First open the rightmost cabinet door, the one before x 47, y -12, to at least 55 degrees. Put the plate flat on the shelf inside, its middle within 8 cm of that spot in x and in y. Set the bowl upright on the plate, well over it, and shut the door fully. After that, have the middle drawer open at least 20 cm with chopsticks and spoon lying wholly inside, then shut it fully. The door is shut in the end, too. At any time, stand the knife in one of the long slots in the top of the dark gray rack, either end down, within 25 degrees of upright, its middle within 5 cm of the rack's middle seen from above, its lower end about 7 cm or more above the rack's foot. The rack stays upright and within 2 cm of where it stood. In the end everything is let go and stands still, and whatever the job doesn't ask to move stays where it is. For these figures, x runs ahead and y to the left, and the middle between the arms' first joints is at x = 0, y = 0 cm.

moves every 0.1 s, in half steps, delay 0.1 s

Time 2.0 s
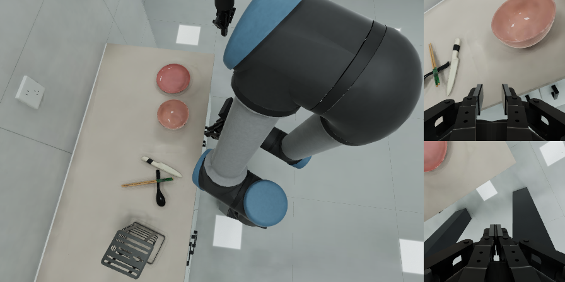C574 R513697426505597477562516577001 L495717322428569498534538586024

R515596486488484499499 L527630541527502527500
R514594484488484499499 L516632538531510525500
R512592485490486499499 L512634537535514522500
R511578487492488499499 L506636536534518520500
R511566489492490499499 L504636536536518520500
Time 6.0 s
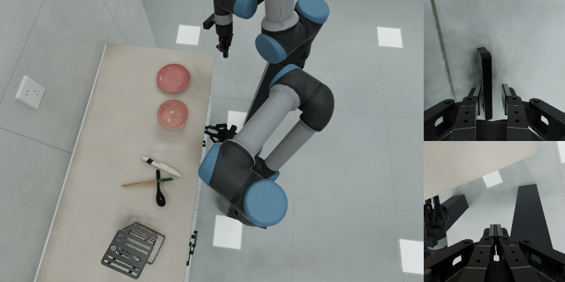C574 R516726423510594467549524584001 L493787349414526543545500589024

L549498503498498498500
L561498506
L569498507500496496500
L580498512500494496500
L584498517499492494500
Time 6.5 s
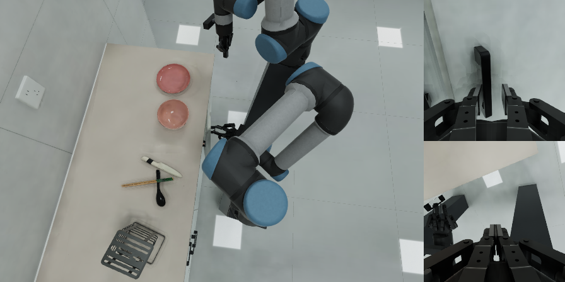C574 R516726423510594467549524584001 L504788349413527542544501590024

R501502494 L589498523499492494500
R501504488 L589498527501492494500
R499512472 L588498531501492494500
R496520460 L586498533499490494500
R494528442 L584498537499490494500
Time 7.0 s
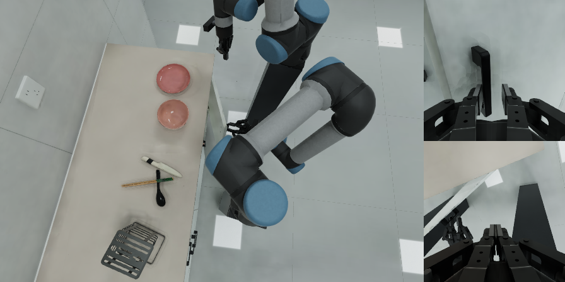C574 R516727420510594467549524584001 L522788353412530535537501593024

R493532432 L585498539500488496500
R494536422 L581498544502488496500
R493538420 L579498546499488494500
R494540422 L571498547499488494500
R494540426 L565496545499488494500
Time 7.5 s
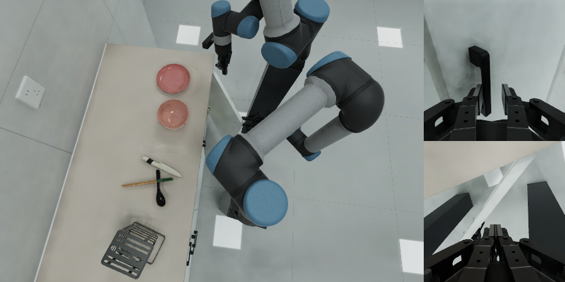C574 R515735403510594467549524584001 L542788363410534526528501596024

R496544440 L555496540502490496500
R497546452 L548496537502492496500
R499552474 L537498530500492498500
R500554486 L531498527500492498500
R500556500 L520498518
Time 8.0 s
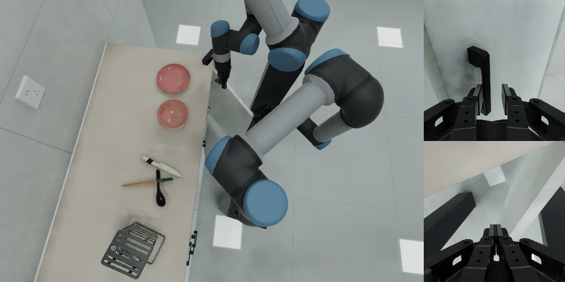C574 R515746391510594467549524584001 L553788371409536519521501598024

R500554504 L513498513
R501548506 L504498504
R501540506
R498528504
R496518504
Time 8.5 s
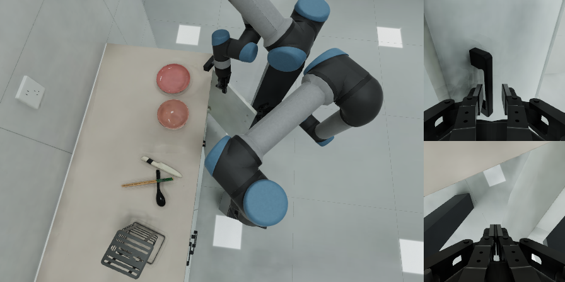C574 R516757391511594467549524584001 L555787373409537518520500598024

R499508506
R503504508500496502499
R505500508 L504498500
R505500506500494502499 L506496499
R505500506 L514492497
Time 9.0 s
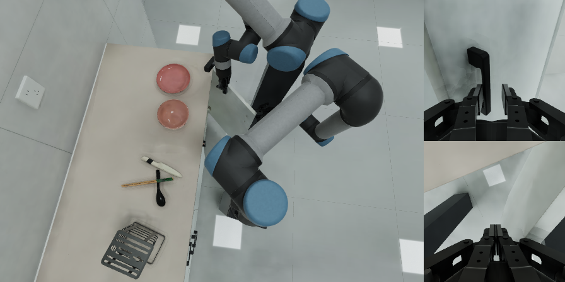C574 R517759392511594467547525585001 L555787373409537518519500598024

R505500508500494500499 L522490496
R505500508 L528482483
R505500508500494500499 L531476472
R505500508 L532464456
R505500508502494502499 L528460447
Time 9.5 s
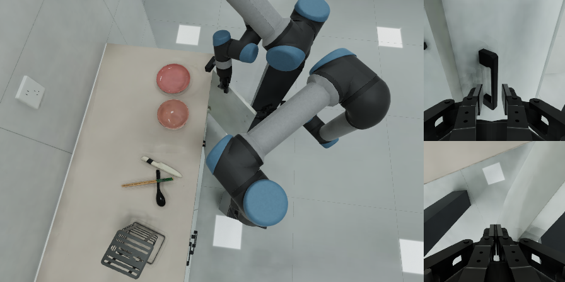C574 R518759392512594467544525586001 L559784369409537518519500598024

R507500507502494502499 L517454436499504494500
R507500509502494500499 L508452429497506488500
R511500509500492500499 L498450428494514481500
R511500511500490500499 L492450428493518477500
R516500514500488502499 L486456441493520475500
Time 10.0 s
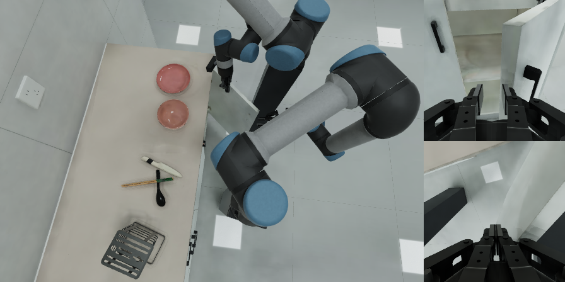C574 R520759394514594468539524589001 L562774354413544521524501597024

R518500516500488500499 L484460449493518475500
R518500518500486500499 L488474467494514481500
R516500516500486500499 L493482477497510488500
R516498516502486502499 L499492492497504494500
R516498514502488500499 L502496496
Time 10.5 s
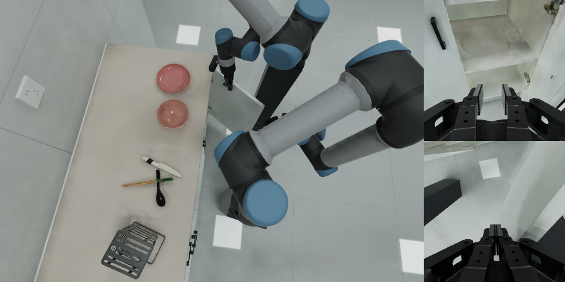C574 R524759397517594470529525592001 L559767345424558529535500594024

R512500515500490500499
R509500513500492500499
R503500510
R503500508
R500500504
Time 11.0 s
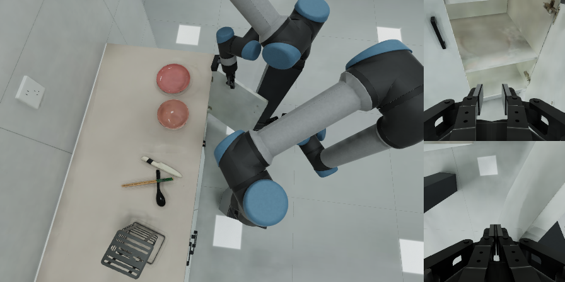C574 R527759399519594471523525594001 L559767345424559528535500594024

R500500504
hold
hold
hold
hold
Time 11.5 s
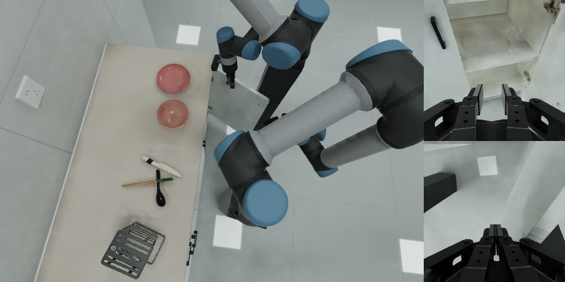C574 R527759399519594471523524594001 L559767345424559528535500593024

hold
hold
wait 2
R500496500 L490494505504498498500
R498492498 L481488508506496495500
R496478496 L456474521511488489500
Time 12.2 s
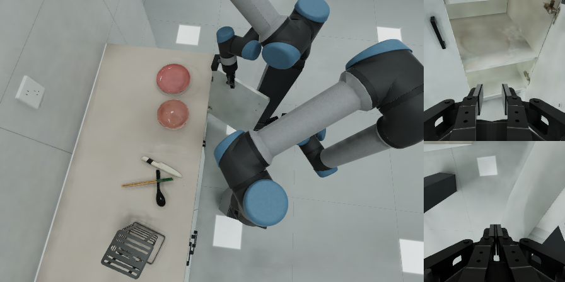C574 R527759399519594471523524594001 L559767345424559529535500594024

R495466494 L439464531516482484500
R496442498 L412448544524472477491
R496426500500502500499 L397440551529468473491
R500408522502514498499 L383432557531464469492
R506402540501526494499 L382432559533466468500
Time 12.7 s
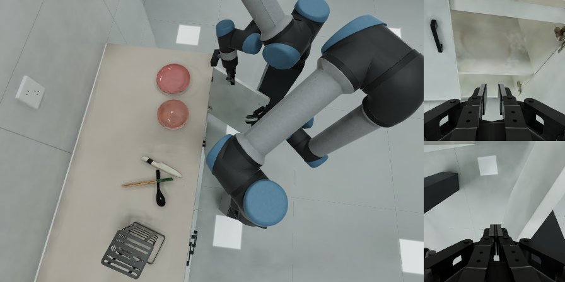C574 R526747399519594471524524594001 L541756353430567525515480597016

R512402571503542490499 L379434557533464468500
R513404587505552487499 L375438558533464470500
R517408605506562485499 L373448558533464470500
R520410609506566485499 L371454558531466471500
R520412614504568485499 L367464557533466468500
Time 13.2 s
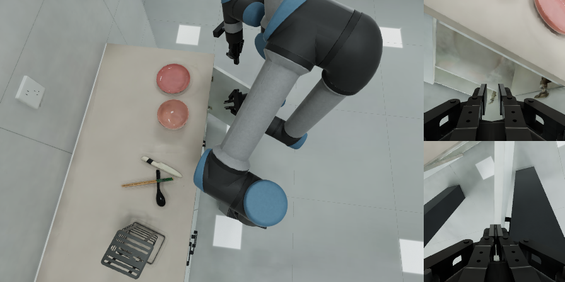C574 R530725417516593467559518579001 L513742367441577526481455587015

R518412615504568485499 L366466559533466468500
R518412613506566485499 L368472559533466470500
R520414610506566485499 L369472558531466472500
R516426595505556487499 L387476550527472475500
R513438581503548490499 L404478543524476479500
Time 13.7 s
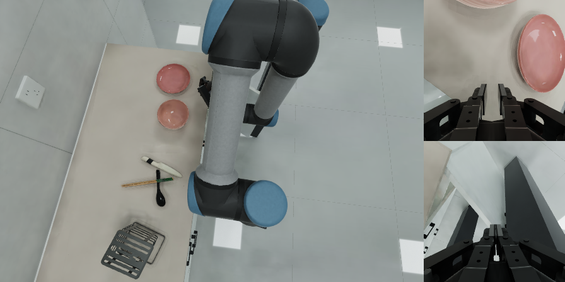C574 R535706442508593464592506538001 L483735380453582532448445565015

R508458553503530492499 L437484529515484486500
R506470536503520494499 L456490521509488491500
R502486516502508498499 L481496510504496496500
R501492508 L490498505
hold
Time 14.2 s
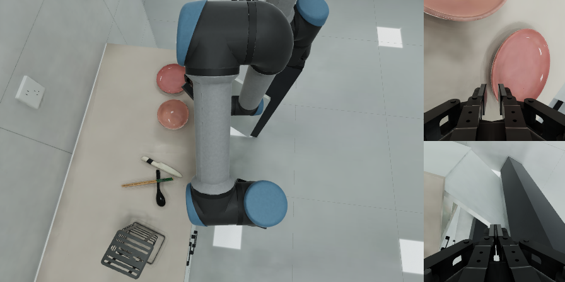C574 R536698451506593464598501519001 L472732385457583535437444554015

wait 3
L496506502
L492512505
L487528511
L481538514
L478546516
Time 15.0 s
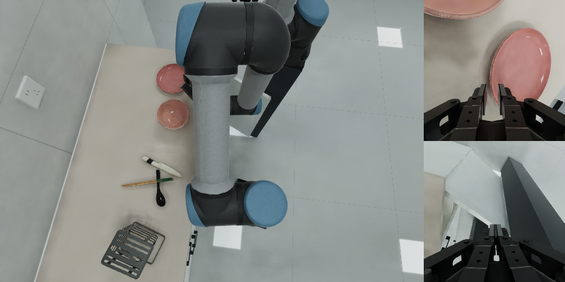C574 R536698451506593464598501519001 L471734386457583536437444554015

L476546517502498500500
L481538514
L485530512
L491520507
L494514505
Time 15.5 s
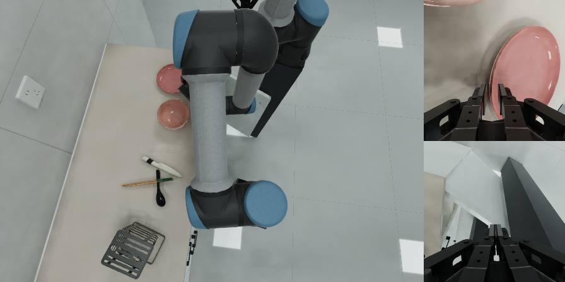C574 R536698452506593464598501519001 L466743389457583536436444552015

L498508500
L498504500
hold
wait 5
L500502500500500500485
L500502500500500500485
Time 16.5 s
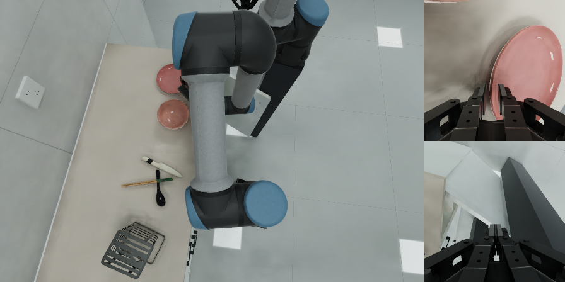C574 R536698452506593464598501519001 L465744390457583536436444553015

L500502500500500500486
L500500500500500500495
L500500500500500500494
L500500500500500500494
L502494500
L504488500
L514472497
L522460496500502500495
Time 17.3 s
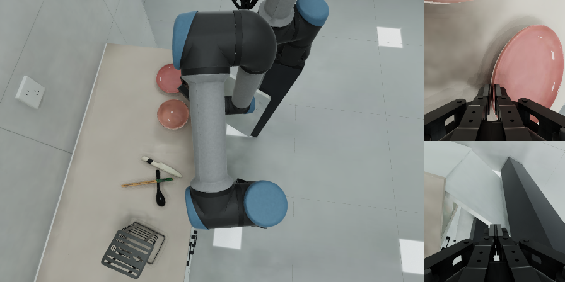C574 R536698452506593464598501519001 L466743390457583536436444553006

L545452487500506500495
L560456479500512500495
L587470465500518500495
L598482457500524502495
L615496447500528502495
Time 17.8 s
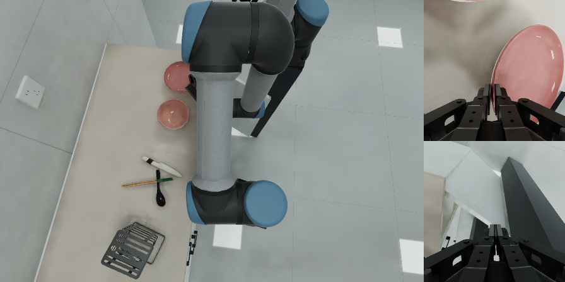C574 R536698452506593464598501519001 L479736385460583539441444558006

L619502445502532502495
L624510440502532500495
L622512441500534500495
L622512441500532500495
L622512439500532502495
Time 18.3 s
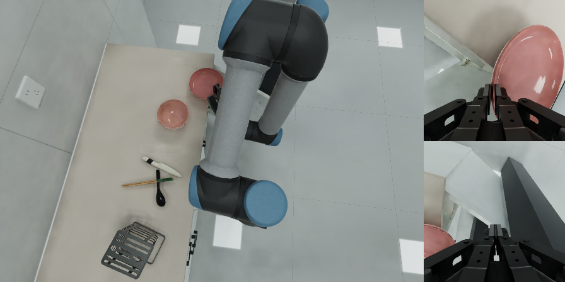C574 R536698452506593464598501519001 L506737372471582549457443570006

L612524440500526502495
L598536441500522502495
L571562450500512500495
L553578454
L521604468498490500495
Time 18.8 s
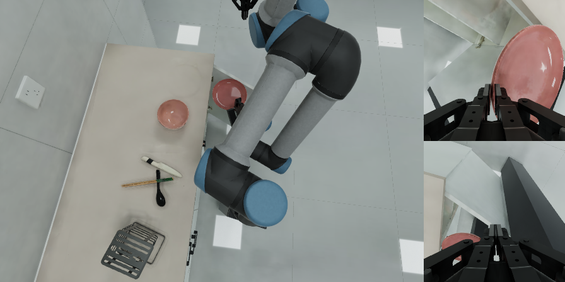C574 R536698452506593464598501519001 L529746360480582554470443576006

L502616478500482502495
L479626494500476502495
L474628501500476502495
L465628510500474500495
L463630510500472500495
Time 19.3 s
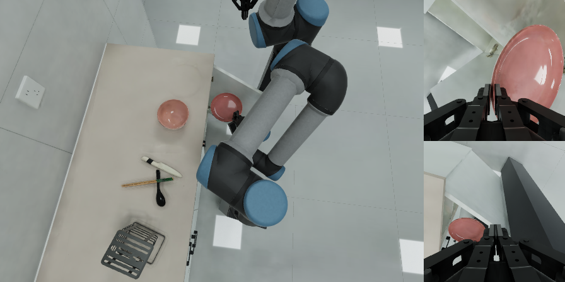C574 R536698452506593464598501519001 L528770357473582550461443572006

L456626517500470500495
L452622519500468500495
L441612529500464502495
L435608533500460502495
L426602542500458502495
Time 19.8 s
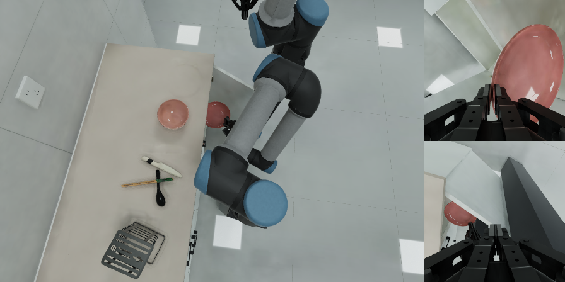C574 R536698452506593464598501519001 L519799361462582542445443561006

L423600547500456500495
L419592547500458500495
L418588545500462500495
L418572539500470502495
L417562537500478502495
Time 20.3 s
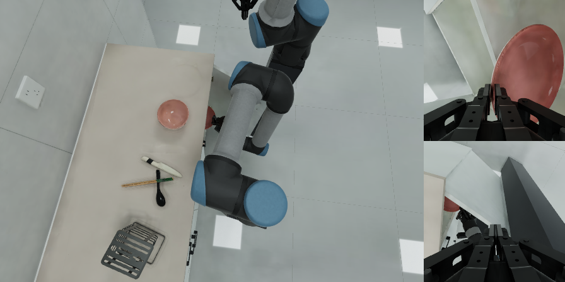C574 R536698452506593464598501519001 L499823373449582526427443538006

L423544528500486500495
L426538524500494500495
L441530516
L453530515
L473524509
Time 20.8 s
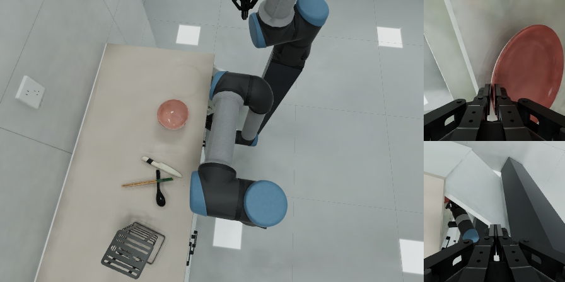C574 R536698452506593464598501519001 L483833379447582522424443531006

L480520504
L492512501
L496508498
L500504500498500500514
L498504498498500500511
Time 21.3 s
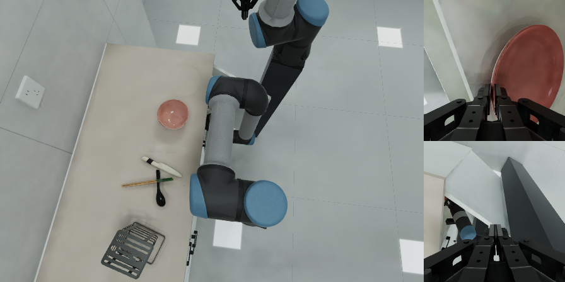C574 R536698452506593464598501519001 L480837380447582522424443531006

L498502500500500500511
hold
hold
hold
hold
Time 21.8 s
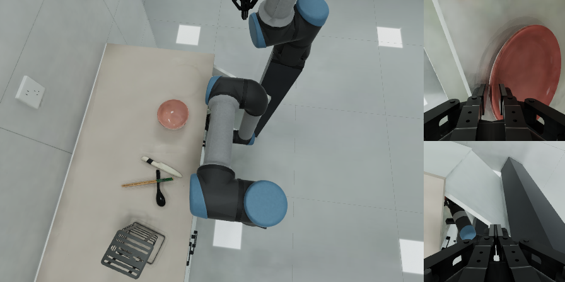C574 R536698452506593464598501519001 L480837380447582522424443531016

L504496500
L506492497
L512482495
L515472494500502502500
L527450489497510508500
L536432484495516513500
L546408475492528523500
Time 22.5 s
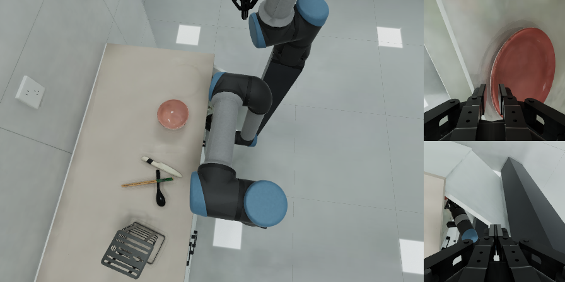C574 R536698452506593464598501519001 L483831377446581523427441535016

L549396471491536529500
L554384464486548536518
L556378462484550538518
L556372462482552540516
L554370464482552538500
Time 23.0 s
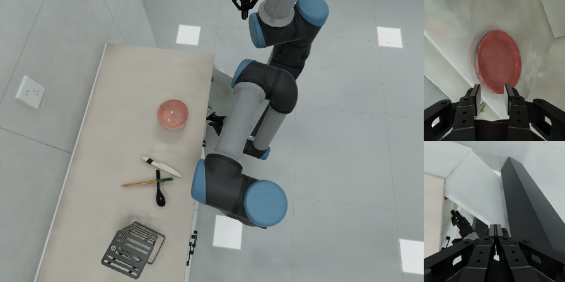C574 R536698452506593464598501519001 L494810370437570533455432558030

L549368467476550535500
L543366469471548533500
L533362474465544530500
L530358477461542528500
L518358480457540527500
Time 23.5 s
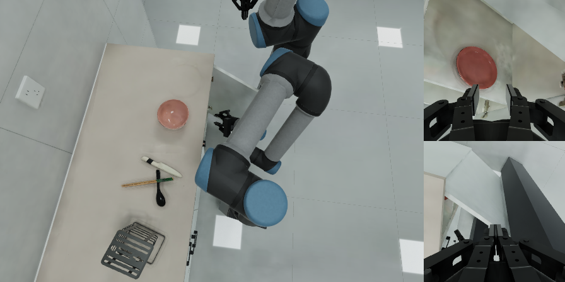C574 R536698452506593464598501519001 L505777361434561545505444582034

L512358481455540527500
L490364483452538525500
L476368486452538525500
L447382490452538523500
L428390490452536521500
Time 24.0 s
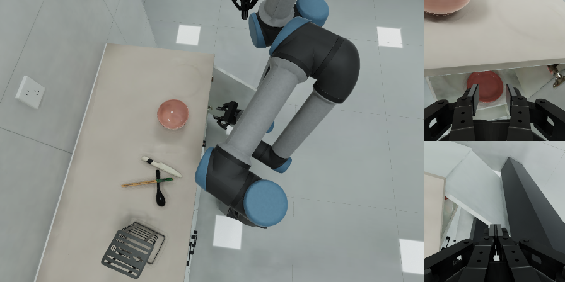C574 R536698452506593464598501519001 L503746357435563542540481590034

L406406490454534519500
L399414493456532519500
L405434494462528516500
L419444497467522514500
L445464496479514508500
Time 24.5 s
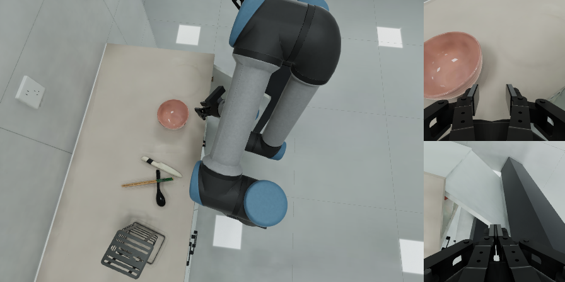C574 R536698452506593464598501519001 L483727356435568536562519576034

L464474498487510505500
L486488500496504502500
L494494501
hold
hold
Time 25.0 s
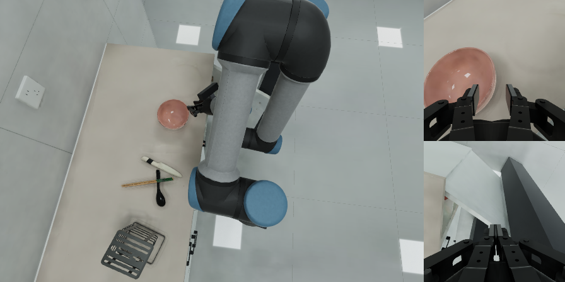C574 R536698452506593464598501519001 L477723355435568534565527571034

hold
L496502502
L494504505
L485514510
L479522512
L470532517
L466536520
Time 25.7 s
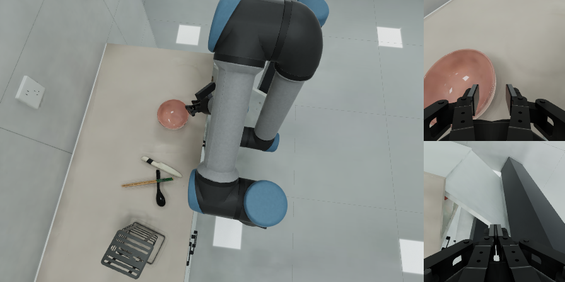C574 R536698452506593464598501519001 L474725357435568534565527571034

L464538522
L464538520
L471530515
L477524511
L487516507
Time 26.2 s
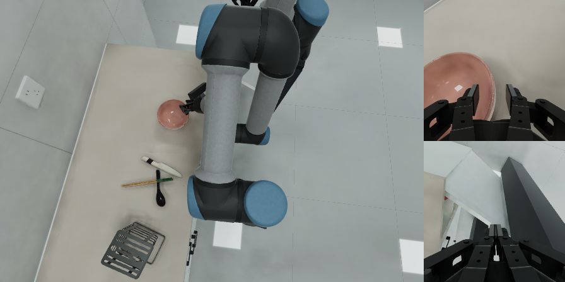C574 R536698452506593464598501519001 L467732361435568534565527571034

L490512505
L496506502
hold
hold
hold
L500500500500500500466
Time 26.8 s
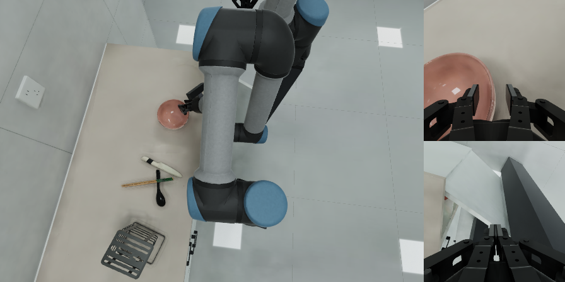C574 R536698452506593464598501519001 L465735362435568534565527571034

L498500500500500500466
L498500500500500500468
L500500500500500500483
L500500500500500500491
L500500500500500500491
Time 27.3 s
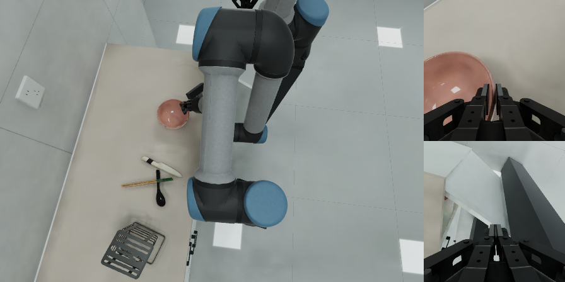C574 R536698452506593464598501519001 L465735363435568534565527571009

L500500498498500500491
hold
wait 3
L502494500
L504488500
L514474500
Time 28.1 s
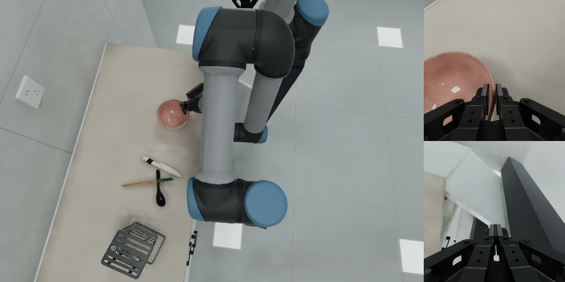C574 R536698452506593464598501519001 L465734362435568534565527571009

L520462500
L542456497500498500491
L556458496
L584472497502494500491
L599482499502492500491
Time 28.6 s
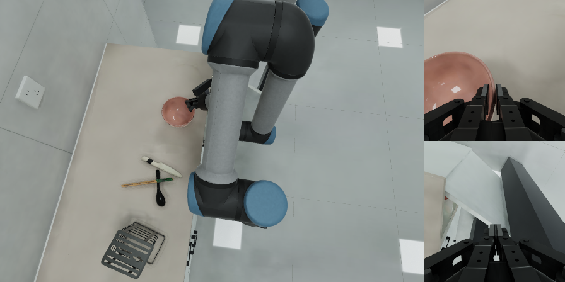C574 R536698452506593464598501519001 L473727362435569533565527571009

L619498499500488500491
L625504499500488500491
L629512498500488500491
L627514500502488500491
L617530501500492500491
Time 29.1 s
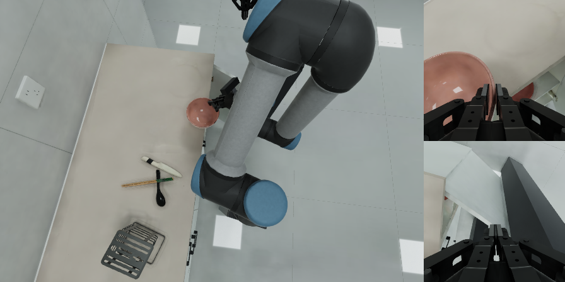C574 R536698452506593464598501519001 L500727361432569527558527577009

L609544504
L593570506
L583584507500504500491
L559604510500510500491
L544612513500514500491
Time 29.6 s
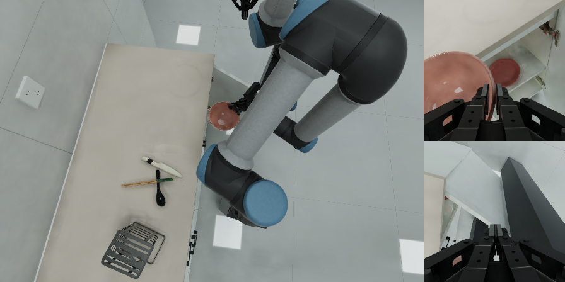C574 R536698452506593464598501519001 L523741362432568526557527577009

L518620518500518500491
L504620522500520500491
L481620526500522500491
L469620529500522502491
L457620529500524502491
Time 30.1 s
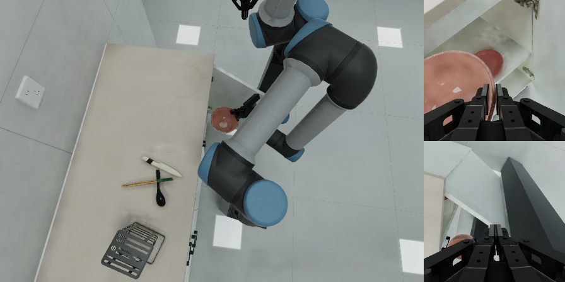C574 R536698452506593464598501519001 L525768367437569536568526568009

L455620529500526502491
L449616532498522500491
L446612536498516500491
L434600541500506500491
L427592546
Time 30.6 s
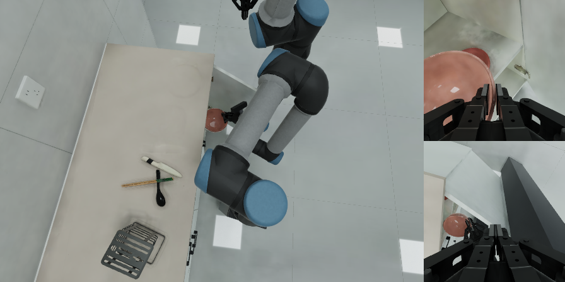C574 R536698452506593464598501519001 L514794375444569546578527556009

L415580553500492500491
L410572558498486500491
L404566561498482500491
L404564561498482500491
L409558554500484500491
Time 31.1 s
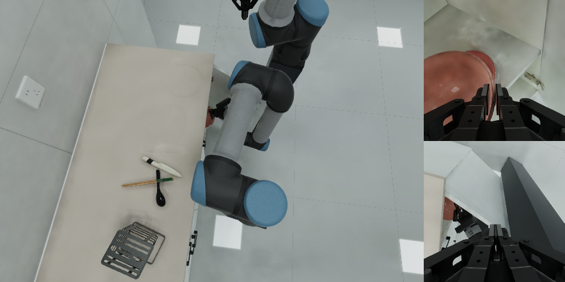C574 R536698452506593464598501519001 L495811388440568542574527562009

L413552550500486500491
L424544538500490500491
L431540532498494500491
L448534520
L457530515
